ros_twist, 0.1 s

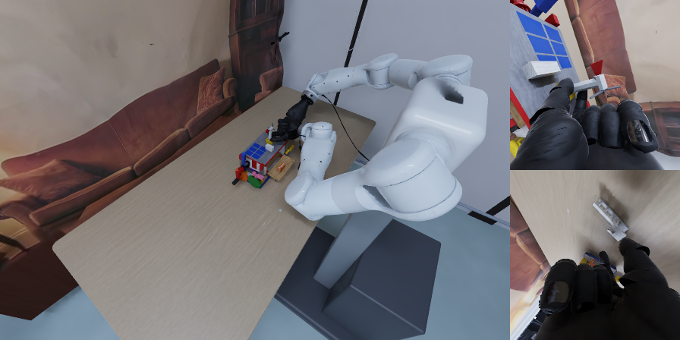R 493 -316 77, -12 5 -99, -35 -94 0, 34, tips 5 -128 191, 4 -169 194, -6 -136 119, 4 -135 105, 26 -135 103. L 490 -87 162, 54 57 -62, 73 -69 -1, 22, tips 18 137 190, 20 169 186, -2 143 106, 14 142 90, 40 133 86. Camera 75 610 843, 39 -54 -75, -81 -59 0

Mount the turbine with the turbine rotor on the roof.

right_twist: {linear: {x: 0.000, y: 0.000, z: 0.000}, angular: {x: 0.00, y: 0.00, z: 0.00}}
right_gripper: {position: 0.036}
right_thumb: {thumb_x: 0.000, thumb_y: 0.000, thumb_z: 0.000}
right_index: {index_x: 0.000, index_y: 0.000, index_z: 0.000}
right_middle: {middle_x: 0.000, middle_y: 0.000, middle_z: 0.000}
right_ring: {ring_x: 0.000, ring_y: 0.000, ring_z: 0.000}
right_little: {little_x: 0.000, little_y: 0.000, little_z: 0.000}
left_twist: {linear: {x: 0.001, y: 0.006, z: -0.011}, angular: {x: 0.00, y: 0.03, z: 0.00}}
left_gripper: {position: 0.026}
left_thumb: {thumb_x: 0.000, thumb_y: 0.000, thumb_z: 0.000}
left_index: {index_x: 0.000, index_y: 0.000, index_z: 0.000}
left_middle: {middle_x: 0.000, middle_y: 0.000, middle_z: 0.000}
left_ring: {ring_x: 0.000, ring_y: 0.000, ring_z: 0.000}
left_little: {little_x: 0.000, little_y: 0.000, little_z: 0.000}
